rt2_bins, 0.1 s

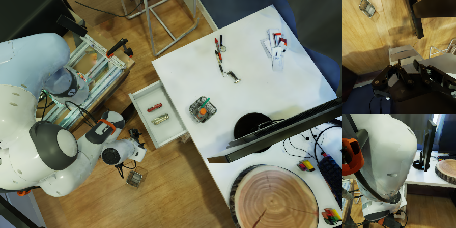R 340 26 -114, -1 35 -94, -83 52 20, 49. Camera 526 42 1038, -13 16 -98, 78 63 0

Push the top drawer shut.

0 130 134 128 128 128 128 117
